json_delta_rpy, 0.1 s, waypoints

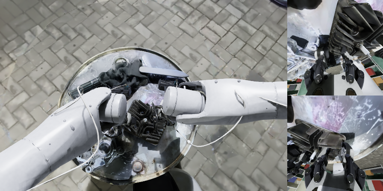R 375 -117 51, 7 12 -99, -43 -89 -13, 37. L 402 23 49, -6 -12 -99, -42 -90 14, 36. Camera 277 -7 765, 28 -9 -96, -32 -95 -1

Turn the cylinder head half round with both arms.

{"right": {"position": {"x": -12.6, "y": 5.7, "z": 1.2}, "rotation": {"roll": 0.8, "pitch": 0.3, "yaw": -9.6}, "grip": 0.00}, "left": {"position": {"x": 11.7, "y": -4.7, "z": 1.7}, "rotation": {"roll": 0.0, "pitch": 0.0, "yaw": -10.0}, "grip": 0.00}}
